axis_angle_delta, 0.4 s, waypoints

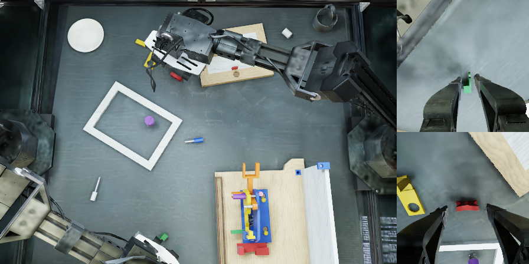R 210 65 30, 0 0 -100, -53 -85 0, 48. L -228 98 28, 18 21 -96, 65 71 27, 16. Camera -122 3 857, 20 0 -98, 1 -100 0

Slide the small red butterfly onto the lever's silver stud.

right position: -0.5 0.0 -1.1; rotation: -0.09 0.18 0.98 0.3; gripper: 4.9
left position: 0.5 0.4 -1.3; rotation: 0.45 -0.79 0.41 1.5; gripper: 1.6
